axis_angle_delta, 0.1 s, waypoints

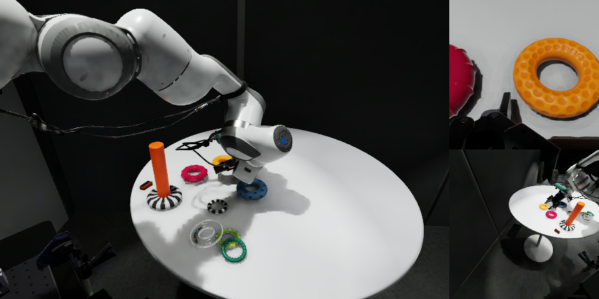R 732 80 9, 15 75 -65, 98 -19 0, 88. Camera 192 -493 508, 60 65 -47, 73 -68 -1

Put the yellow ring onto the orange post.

position: 0.4 0.9 0.0; rotation: 0.33 0.48 -0.81 0.8
